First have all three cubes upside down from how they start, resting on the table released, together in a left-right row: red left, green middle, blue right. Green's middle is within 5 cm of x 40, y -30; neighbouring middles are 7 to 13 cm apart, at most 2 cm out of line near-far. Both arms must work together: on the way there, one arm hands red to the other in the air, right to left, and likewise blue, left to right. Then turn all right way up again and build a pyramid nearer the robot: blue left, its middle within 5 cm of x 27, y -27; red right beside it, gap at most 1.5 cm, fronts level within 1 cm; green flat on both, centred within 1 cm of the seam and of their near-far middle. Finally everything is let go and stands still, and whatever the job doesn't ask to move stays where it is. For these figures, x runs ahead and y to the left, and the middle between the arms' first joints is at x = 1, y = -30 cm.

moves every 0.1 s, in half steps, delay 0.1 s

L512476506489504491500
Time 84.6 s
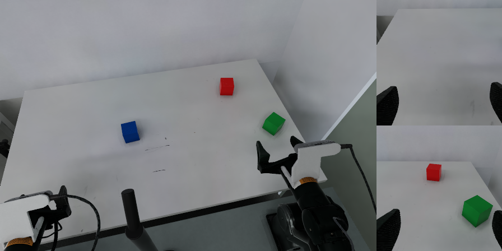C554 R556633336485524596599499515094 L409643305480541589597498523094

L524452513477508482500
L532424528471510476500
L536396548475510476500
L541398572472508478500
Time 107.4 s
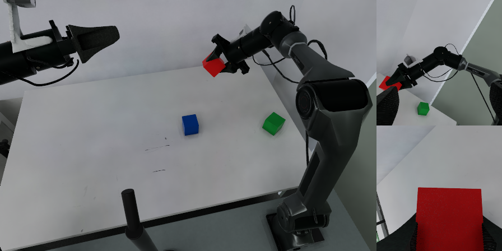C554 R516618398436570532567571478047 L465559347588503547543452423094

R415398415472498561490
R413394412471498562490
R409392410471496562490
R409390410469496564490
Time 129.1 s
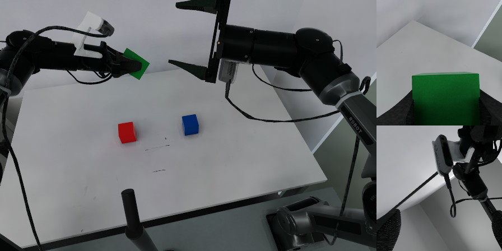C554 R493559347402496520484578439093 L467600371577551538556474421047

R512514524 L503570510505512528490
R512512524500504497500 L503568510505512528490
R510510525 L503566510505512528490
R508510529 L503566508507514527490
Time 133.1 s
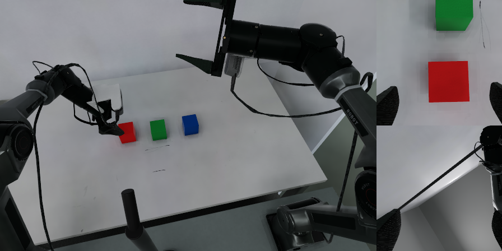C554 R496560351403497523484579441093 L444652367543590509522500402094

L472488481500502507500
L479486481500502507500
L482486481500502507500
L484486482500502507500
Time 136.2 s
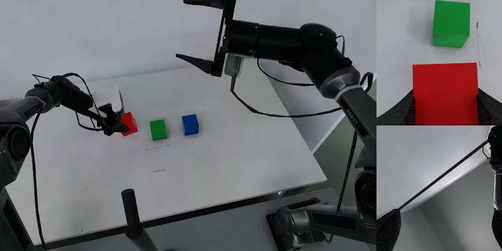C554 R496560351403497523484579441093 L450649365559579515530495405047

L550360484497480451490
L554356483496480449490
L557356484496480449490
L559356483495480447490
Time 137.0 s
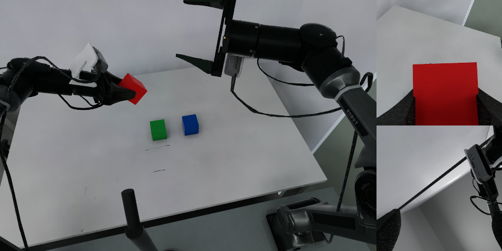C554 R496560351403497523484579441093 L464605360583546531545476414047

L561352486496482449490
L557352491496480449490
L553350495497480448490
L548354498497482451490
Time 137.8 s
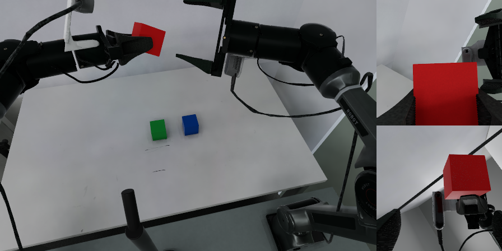C554 R496560351403497523484579441093 L480565355589510545545456422047

L508452511499492481490
L502470513501494487490
L502476513500496490490
L504476512500498490490
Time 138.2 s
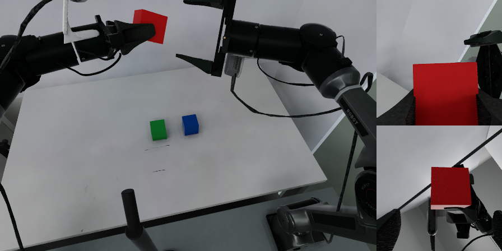C554 R496560351403497523484579441093 L481563355588508547545454423047

L504476512500498490490
L503484510500498490490
L501494512498498494490
L500502510
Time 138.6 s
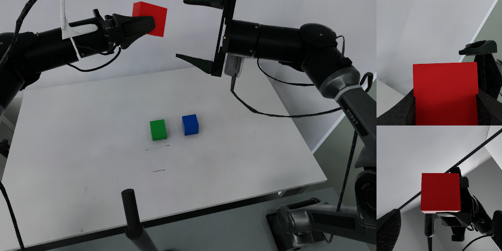C554 R496560351403497523484579441093 L481559355588503548543453423047

L501504504
L501502502
hold
hold
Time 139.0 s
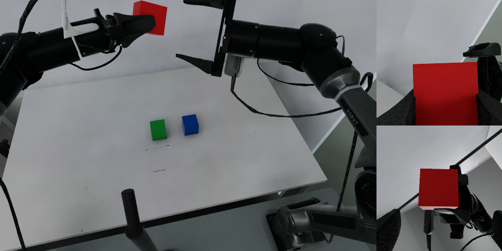C554 R496560351403497523484579441093 L481560356588503548544452424047

R473494507
R444488515
R429482521501500502477
R427478525502502503477
R441478520502502503488
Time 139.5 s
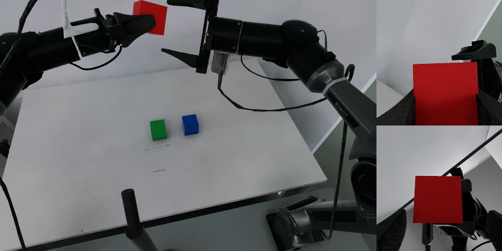C554 R485560355403498522484579441072 L481560356588503548544452424047

R452476512
R473476504504500502460
R487476499504500502460
R497478492504500502460
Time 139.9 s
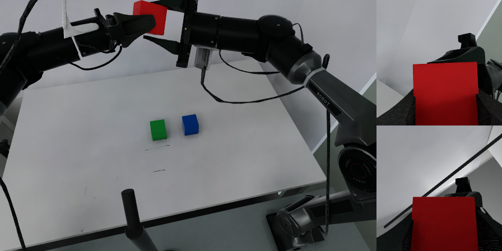C554 R480559358403497524483579441047 L481560356588504548544452424047

R496484488504498502460
R498484487504498502460 L499500498500500500540
R498484487503498500460 L498500497500500500540
R521494488509496491490 L487500492500500500540
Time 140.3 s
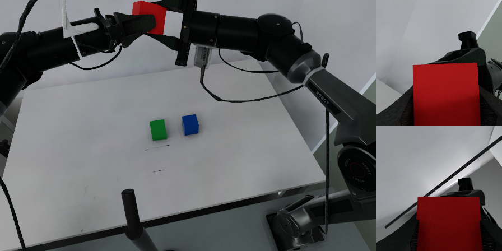C554 R479559357403497523484579440047 L481560357588504548544452424074

R548504495514498485490 L476500487500500500520
R557522494522496472490 L472502481500500500505
R556528492526496464490 L467502477
R546540489528494460490 L468504479
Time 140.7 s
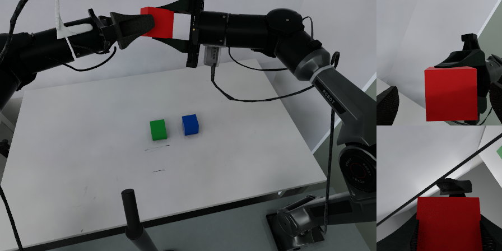C554 R485562357402508520496585447047 L478559355587504549544452424094

R541548488528494460490 L469504480
R534558489528496460490 L472506481
R529564492530498459490 L473506482
R524572495530498459490 L474506484
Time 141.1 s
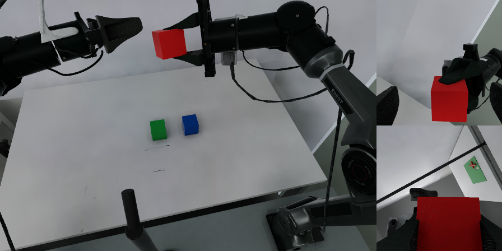C554 R490571354405528517519589460047 L473559352587504549544453424094

R518582494528498460490 L474506484
R510590493528496460490 L475508486
R507592495528498460490 L476508487
R507564503522502472490 L483508493
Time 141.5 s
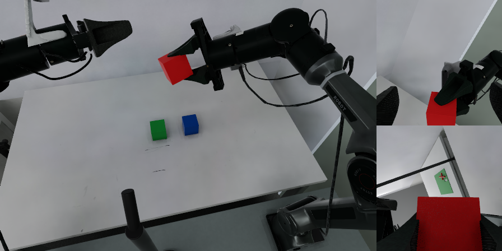C554 R491585350413546517541587474047 L469558349587504549544453424094

R506564505521502475490 L484508494
R503572505525502473490 L483508493
R503560508523502477490 L485510496
R503566508523502474490 L487508495
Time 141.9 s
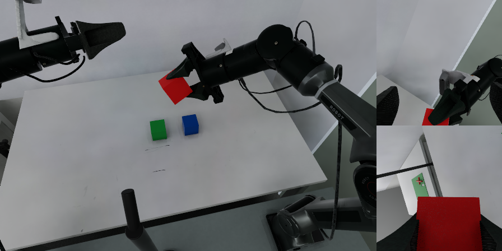C554 R491596348420557518554582482047 L467558348587504548544453424094

R502572506526502472490 L485508496
R503564510526504474490 L487508495
R503568510525504473490 L490510497
R501572512528504470490 L493510500
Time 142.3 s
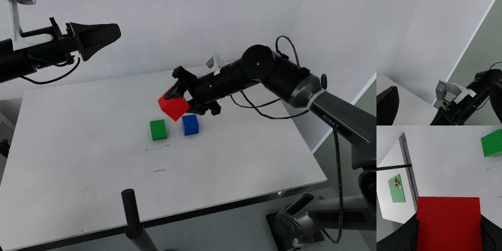C554 R489607345428566521566575491047 L466558347587504548544454423094

R502562513526504474490 L495510503
R500566517528504473490 L495508503
R498574518529502472490 L495508503
R498566521529502475490 L495508503
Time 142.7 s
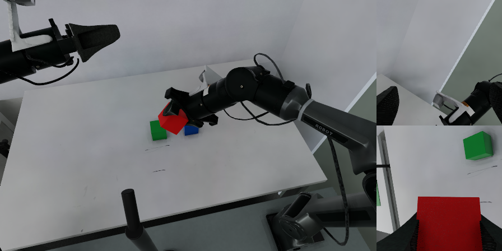C554 R488620342440576526578562500047 L465559347587503548544453424094

R497570520530500474490 L497506502
R492572520534498471490 L500504503
R493558522531498475490
R492560523533496474490
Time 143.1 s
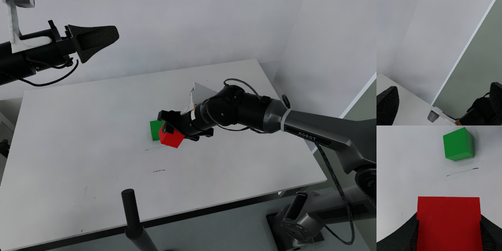C554 R487631341451582531587550504047 L465559347587503548544452424094

R489564520535494473490
R489550520532492480490
R488554518534490476490
R484560516536486472490
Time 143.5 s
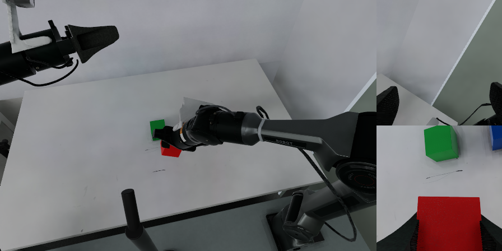C554 R486642341464585539593536509047 L465559347587503548544452424094

R486546515531488478490
R490548514531486475490
R492554513534484469490
R496562515535484460490
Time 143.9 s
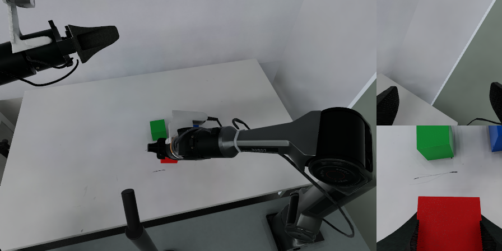C554 R484653340475584547597521514047 L465559347587503548544452424094

R500562517537484459490
R502542523529486472490
R500526527524488485490
R498506528518490494540
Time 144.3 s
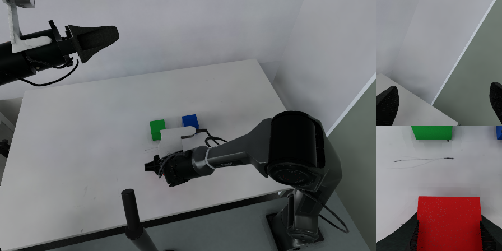C554 R483665338486584553598504519047 L465559347587503548544452424094

R499494526517490496540
R506464505515488497540
R514438488517488496521
R517432486515490494506
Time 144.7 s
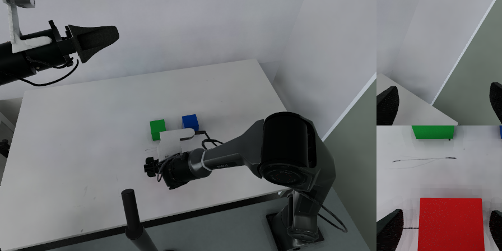C554 R482663337484583554598506520093 L465559347587503548544452424094

R531422505513492491500
R540416528512494489500
R539412541513496491500
R545424566514496492500
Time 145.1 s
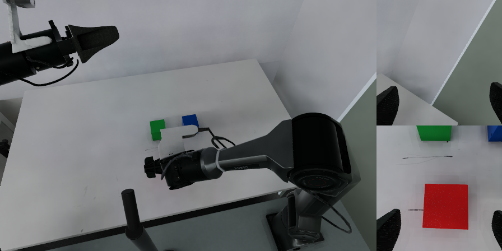C554 R486653334485584552598504520093 L465559347587503548544452424094

R550440585514496492500
R554450597513496491500
R552462601514494492500
R550472602515494494500
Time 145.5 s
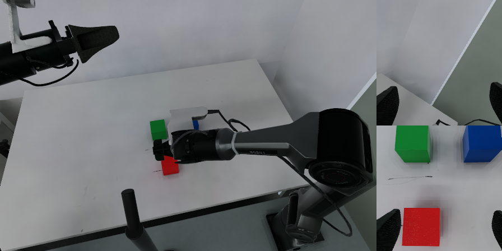C554 R493647345489585552599502517093 L465559347587503548544452424094

R545480595517492496500
R533482575515492497500
R527496562514490495500
R523506553513490494500
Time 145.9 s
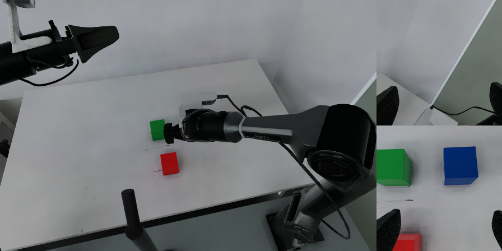C554 R498646355489584552599504516093 L465559347587503548544452424094

R520512549513490494500
R521514544513490491500
R519512541513490491500
R518508536513490491500
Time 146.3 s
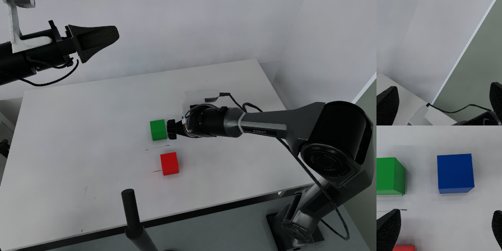C554 R500650359489585552599504515093 L465559347587503548544452424094

R517506534514490492500
R517504534513490494500
R517504534511490492500
R518504532511490492500
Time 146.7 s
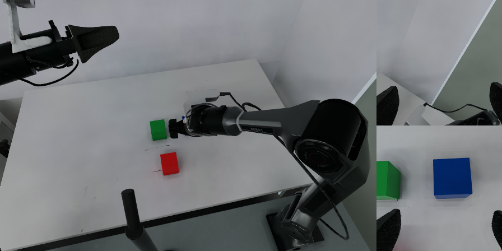C554 R500652361488584552599504515093 L465559347587503548544452424094

R516500526511490492500
R513494522513490491500
R512494521513490491500
R512494521511490492500
